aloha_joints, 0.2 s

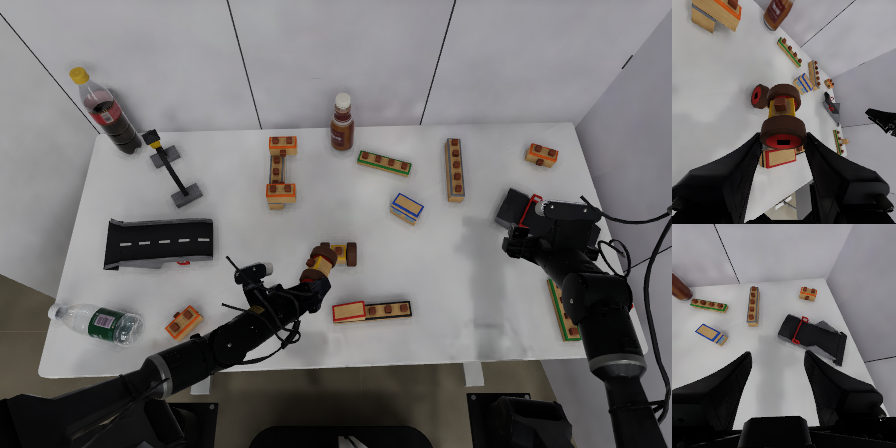R joints -8 58 -43 -2 32 1, 298 -344 180, 72 -9 -69, -13 -99 0, 67. L joints -53 71 -29 -69 -9 8, 228 50 113, 58 -59 -56, -6 -72 69, 51. Camera 2 13 852, 43 -1 -90, -2 -100 0
[-0.930, 1.231, -0.512, -1.206, -0.162, 0.139, 0.51, -0.137, 1.012, -0.756, -0.034, 0.567, 0.014, 0.67]

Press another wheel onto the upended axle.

[-1.033, 1.250, -0.459, -1.270, -0.288, 0.328, 0.40, -0.137, 1.012, -0.756, -0.034, 0.567, 0.014, 0.68]
